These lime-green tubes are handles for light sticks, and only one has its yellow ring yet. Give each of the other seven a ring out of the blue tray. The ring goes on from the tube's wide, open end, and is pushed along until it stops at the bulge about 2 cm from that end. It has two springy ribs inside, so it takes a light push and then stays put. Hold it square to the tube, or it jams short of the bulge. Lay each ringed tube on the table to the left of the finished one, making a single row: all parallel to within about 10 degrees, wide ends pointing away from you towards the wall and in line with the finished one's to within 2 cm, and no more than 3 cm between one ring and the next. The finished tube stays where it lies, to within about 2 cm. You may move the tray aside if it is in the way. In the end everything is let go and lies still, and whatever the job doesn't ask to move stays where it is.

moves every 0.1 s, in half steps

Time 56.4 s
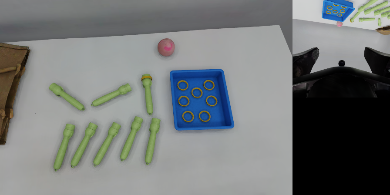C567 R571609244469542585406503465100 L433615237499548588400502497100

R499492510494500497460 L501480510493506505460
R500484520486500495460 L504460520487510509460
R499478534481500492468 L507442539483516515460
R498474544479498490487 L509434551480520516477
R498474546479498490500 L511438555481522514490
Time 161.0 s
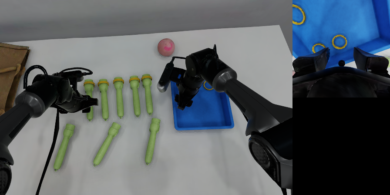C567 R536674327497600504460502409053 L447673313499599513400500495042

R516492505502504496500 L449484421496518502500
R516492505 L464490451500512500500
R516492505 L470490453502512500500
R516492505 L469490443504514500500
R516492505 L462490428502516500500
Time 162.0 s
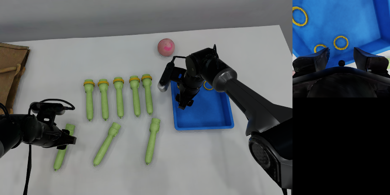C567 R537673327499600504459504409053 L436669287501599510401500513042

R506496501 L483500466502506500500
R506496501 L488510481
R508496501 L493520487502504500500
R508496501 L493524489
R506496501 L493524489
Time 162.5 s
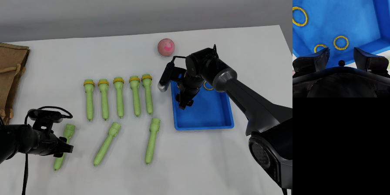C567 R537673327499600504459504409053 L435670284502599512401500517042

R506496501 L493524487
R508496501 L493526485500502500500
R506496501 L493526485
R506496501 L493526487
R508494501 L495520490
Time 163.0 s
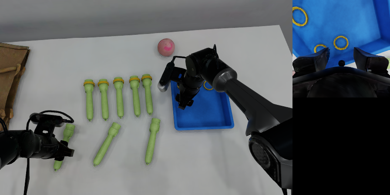C567 R537673327499600504459504409053 L435673282502599513402500518042

R508496501 L495514491
R506496501 L495510493
R506496501 L495510493
R508496501 L495510493
R508496501 L495510493
R508496501 L493510493
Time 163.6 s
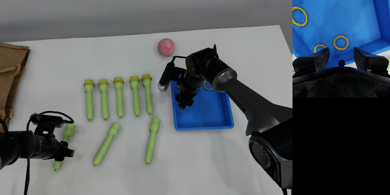C567 R537673327499600504459504409053 L435674282502599513402500518042

R506496501 L495508493
R508496501 L496504496
R506496501 L498504498
R506496501 L498504498
R506498501 L498504498
R504498500
R504496500 L498502498
R506496501
R504498500
R504498500
R504496500
R504496500
R504524500498502500500 L500520500
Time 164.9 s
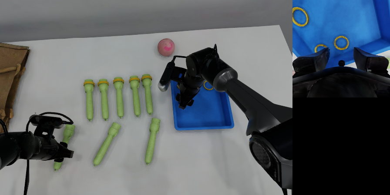C567 R537673328499600505459504409053 L434675281502599512402500518042

R504550502496502500500 L500536502
R504562502 L500544502
R504566500494502497500 L502542504
R502550502 L500534504
R502538502 L500528504
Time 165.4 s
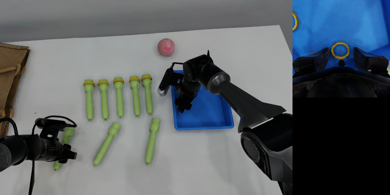C567 R538683327500600501458501409053 L434683281502599512402500518042

R502522504 L500516502
R502512504 L500506502
R502508502500502500460 L500502502500500500460
R502506502500502500460 L500500502500500500460
R502506502500502500462 L500500502500500500474
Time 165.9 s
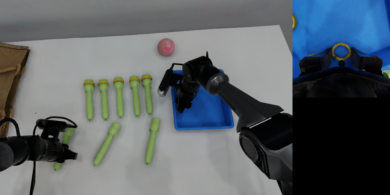C567 R538685327500600502458502409039 L434685282502599512402500517023

R502506500500500500462 L500500502500500500479
R502506500500500500462 L500500502500500500479
R502506500 L500500502500500500479
R502474502 L500468500
R502442502502500502490 L500438498500502500490
R482414482499504512490 L513412489502516496490
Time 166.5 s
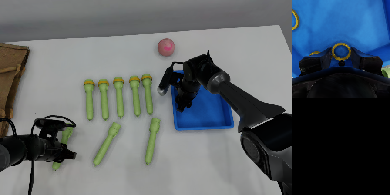C567 R538681328499600503458502409039 L434680281502599512402500518022

R463398461494506520490 L524402480507528495490
R449418441488508525490 L530420479509534493490
R440448428482508526490 L532444475507534493490
R438468426480506526490 L532460475505534492490
R437474424479506528490 L532464475507534493490
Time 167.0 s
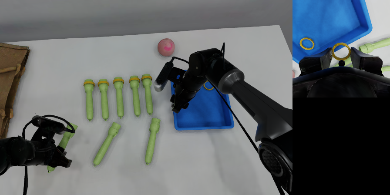C567 R528666319483598497452489413039 L438667278510598516408503539022

R435470424479506528490 L532462475509534493490
R438470430482506526490 L532464477509530493490
R438466434481506528490 L532464477509530493490
R438464434481508528490 L534464477511532493490
R441464437481508528490 L532468477511532493490
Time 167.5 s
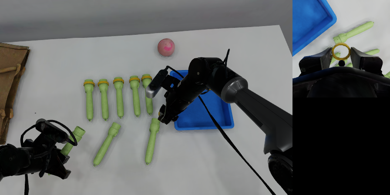C567 R517660306465593486451469419039 L444661275519596521418504557022

R441460437481508528490 L532468477511532493490
R439458436481508528490 L534466475513532493490
R445458441484508527490 L532468477513530493490
R445454441481508528490 L534468477513530493490
R445452441481510528490 L534466475515532493490
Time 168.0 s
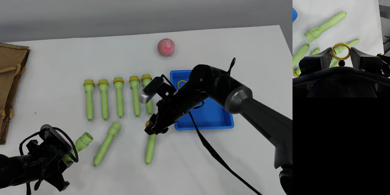C567 R506652294448583479452451427039 L449655272527593525431500572022

R451456447484510527490 L532470477513528493490
R453450448482512526490 L534468475515530493490
R451444445481512528490 L534466475517532493490
R458450454484510525490 L532470477514528495490
R458446452482512526490 L532470477517528493490
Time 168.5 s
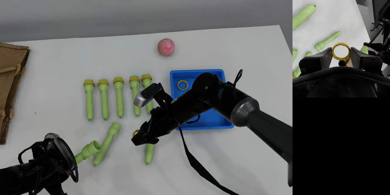C567 R498643284433570475455435439039 L454650269535589530446493584022

R456442450479514530490 L534470475517530493490
R466452459484512525490 L528474478514526495490
R465452463484512525490 L526478480512522495490
R467454465484512523490 L522482482510516495490
R469456465484512523490 L520482484509514495490
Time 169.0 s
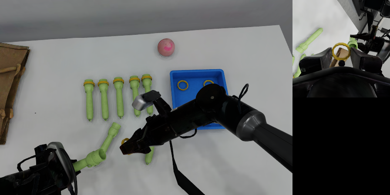C567 R491634277420555475461421452039 L458646267541585533458486589022

R478468476491506515490 L515486487504512496490
R476480482495504512490 L513490489502508498490
R474488482495504510490 L509494491
R474492482495504510490 L509494493
R475492484495504508490 L507494493
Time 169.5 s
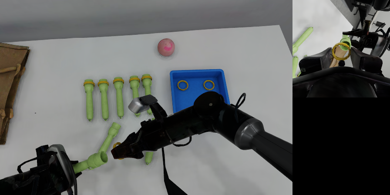C567 R486631274416548476464417457039 L458645266543584533461484591022

R481492486497502508490 L507494493
R483496486 L507494493
R483502486 L507494493
R483504488 L507494493
R485506491 L507496493
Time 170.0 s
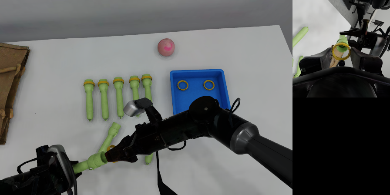C567 R483630272415547477466416458039 L459645266543584533461484591022

R489508491 L505498494
R493506493 L502500496
R494504495
R497504494
R497502494
R497502494
R497504494
R497502494
R497502494
R497504494
R497504494
R497504494
R497502494
R491504491
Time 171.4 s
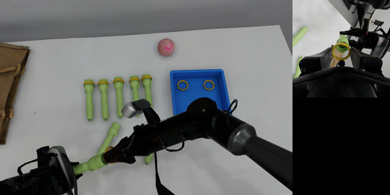C567 R482631272414546477466416458039 L459645265543584533462484591022

R489506491
R485506491
R485506491
R488504495
R492502497
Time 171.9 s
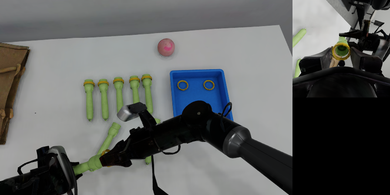C567 R480632270415546476466416458039 L459645265543584533462484591022

R496500500
R496498500
R496498500
R496498500
R492500499
R488502497
R490500497
R492498499
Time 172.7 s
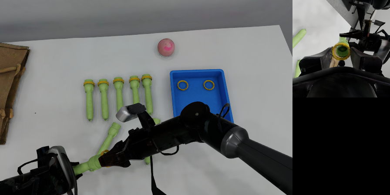C567 R480633270415546476466416459039 L459645265543584533462484591022

R494496499
R494496499
R496498502
R496498502
R494500499
R490502497
R486504497
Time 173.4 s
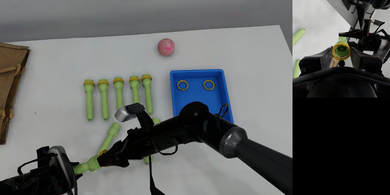C567 R479632270414546476466415459039 L459645265543584533462485591022

R484506497
R482510496
R482510496
R484508499
R484508499
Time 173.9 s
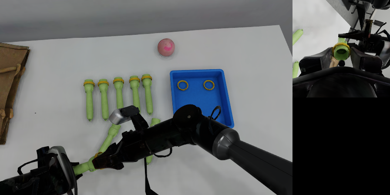C567 R476634269414546476466415459039 L459645265543584532462485591022

R484508499
R486506499
R492504499
R494504501
R494504501
R494504501
R494504501
R494504499
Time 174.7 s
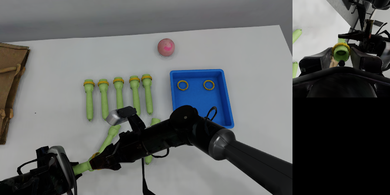C567 R474635269414546476467415458039 L459645265543584533461484591022

R496504500
R496504500
R498502500 L504498498
R498504500
R496504500
R496502500
R498502498
R498502500
R498504500
R498502498
R500502500500500500522
R502500500500500500522
R518492506500500500518
R535478509 L491502507
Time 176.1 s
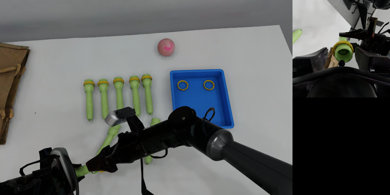C567 R474635269414546477466416458059 L461644264545584531463486592022

R560480525504500496493 L483502529494486501490
R579484535505498490493 L478502548486476501490
R564492526503498490500 L480506544486476501490
R553514531505496484500 L476512546482474502490
R547528540512496481500 L473516552478470504490
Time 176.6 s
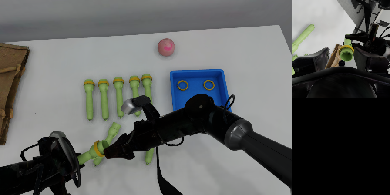C567 R484635276417552479461420454054 L460644271543585530452493588022

R542530544512496481500 L471516552480470504490
R546538552512498479500 L469520553479468506490
R551542561512500477500 L469524557479466506490
R547538556512502479500 L471522552481468506490
R551536559512502477500 L469524553481468506490
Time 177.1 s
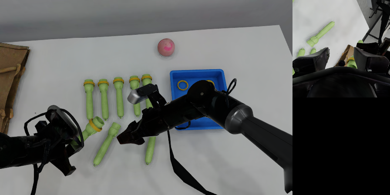C567 R491643287426565483452431446054 L457646282535590526435504576022

R555538561514502475500 L469528557481466506490
R551532557512502479500 L471528552483470507490
R555534559512504479500 L469530553483468507490
R559534563514504477500 L467532555483466507490
R555528557512504479500 L467530549485468507490
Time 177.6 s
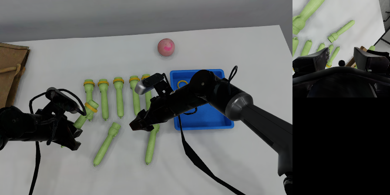C567 R499650298435576491443444440054 L454650293529593522420511559022

R559528562512506479500 L465534551487466509490
R563528564514506477500 L463538555487464509490
R559524558512506479500 L465536551489466509490
R565524560512506479500 L465538551489466509490
R569524564514506477500 L463542553489464511490
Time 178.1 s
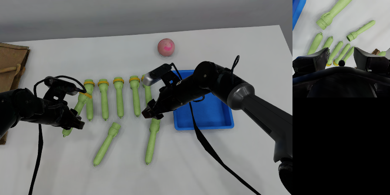C567 R508656309446584498436457436054 L450656303520596519408512539022

R563520558512506479500 L466538547491468509490
R567520560514508479500 L464542547491466509490
R571520563514508479500 L463544549493464511490
R567516558512506481500 L464542545493466509490
R571514561512508479500 L464544547495466512490
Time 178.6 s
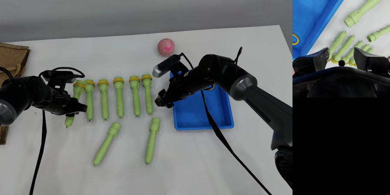C567 R519660321457590508430472434054 L446663312512598516402509516022

R575514563514508479500 L461548549495464512490
R569512554512508481500 L464544543497466510490
R573512557514508479500 L464554541497468512490
R579510561514508477500 L464564541499468512490
R573506557514508481500 L465562537499472510490
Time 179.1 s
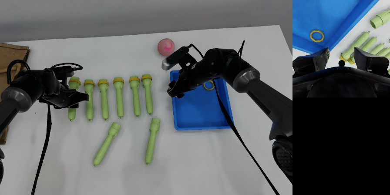C567 R530664332469594517426488434054 L442673319503599513400504493022

R575512557514508481500 L472562526501482508490
R577520559514508479500 L478560520503490506490
R566518550512508483500 L480546518506494505490
R543530534507506489500 L482540516506498505490
R520540522505504492500 L482534516506498505490
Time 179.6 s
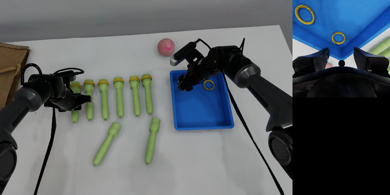C567 R538669340479595524424499435054 L441683320500599511401502486022

R511530513502502496500 L482524516506500505490
R511512507 L483514515506500503490
R511496507 L483512511506500503514
R511490507 L483510511506500503514
R512490505 L483510511506500503511
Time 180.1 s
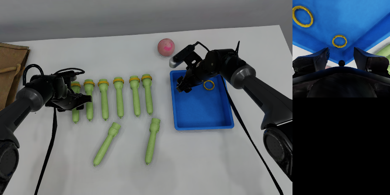C567 R539673341479595524424499435054 L441684321500599512401502486034

R512492505 L483512507
R512492505 L481510506
R512492503 L482512504
R512492503 L482512504
R512492503 L484498503
R512492503 L486482503
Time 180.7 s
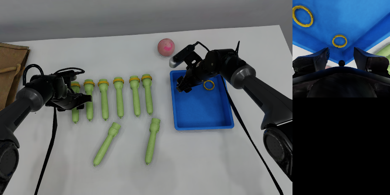C567 R539673341479595524424500435054 L441684322500599513401502486034

R512492503 L488464501
R510492503 L490452499
R508492503 L492452497
R508494503 L492460497
R506494503 L492468499
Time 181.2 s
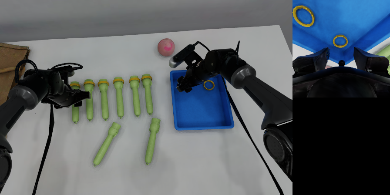C567 R539673341480595524424500435054 L441675321500599513401502487034

R506494503 L490474501
R506494503 L490478503
R506494503 L490478503
R506494503 L490478505
R506494501 L490478505
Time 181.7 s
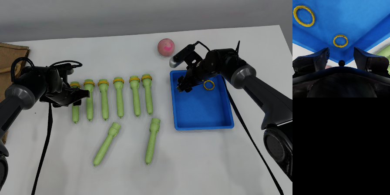C567 R539673341480595524424501435054 L442671320500599513401502487034

R506496501 L490482505
R504498500 L487488507
R504502498 L487492507
L487494507
R504502498 L487496509
R504502498 L487496509
R504502498 L487496509
R504502498 L487498507
R504502498 L487498507
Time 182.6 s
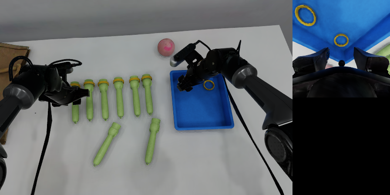C567 R539672342480595525424501435054 L442669320500599513401502487034

L487498507
L488498505
L488498505
L488498505
L488498505
L488498505
L490498505
L488498505
L488498505
L490498505
L514498499502502502508
L539498495502504502508
L563498490500508502500
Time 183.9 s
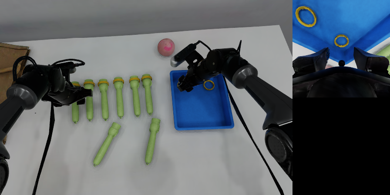C567 R540672342480595525423501436054 L446669320500599514401502488042

L578500483500510502500
L578502477500510502500
L575502473500510502500
L573504468498510502500
L573504466498510502500
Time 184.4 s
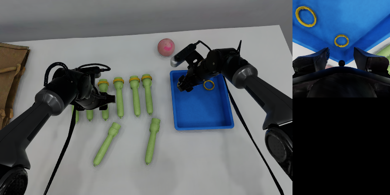C567 R540672342480595525423501436054 L464668315501599513400502496042

L546504476500506502500
L545506472500506502500
L549506468500508502500
L564506464500510502500
L546504476500508502500
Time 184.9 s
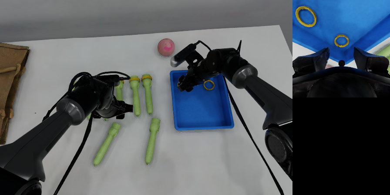C567 R540672342480595525423501436054 L477668309502599512400502502042

L547504474502506502500
L549504466502508502500
L560504457500510502500
L543504470500508500500
L543504470502506500500
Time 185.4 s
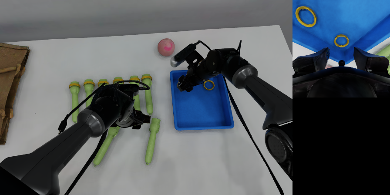C567 R540672342480595525423501436054 L488668302502599511400501508042

L546504462502506502500
L559506451500508502500
L543506466502508500500
L539506463502508500500
L536508461502508500500
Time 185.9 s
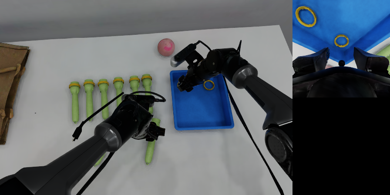C567 R540672342480595525423501436053 L499668293502599511401501513042

L540506461502508500500
L537506465502508500500
L524506480
L511516489
L504524496
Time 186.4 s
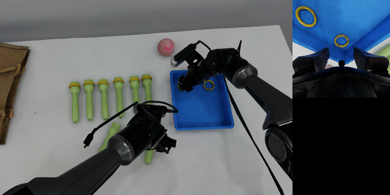C567 R540672342480595525423501436053 L505668287503599510402501517042

L502530498
L502532498
L500534498
L498534498
L498534498
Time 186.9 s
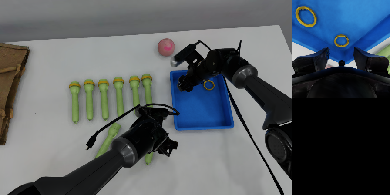C567 R540672342480595525423501436053 L507671286504599511401502517042

L498532498
L498528498
L496522500
L494518499
L494518501
L494518501
L494516501
L494516501
L494516501
L494516501
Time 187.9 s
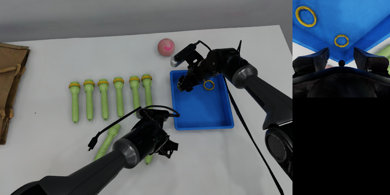C567 R540672342480595525423501436053 L507673286503599511401502517042

L494516501
L494514499
L496510500
L498504502
hold
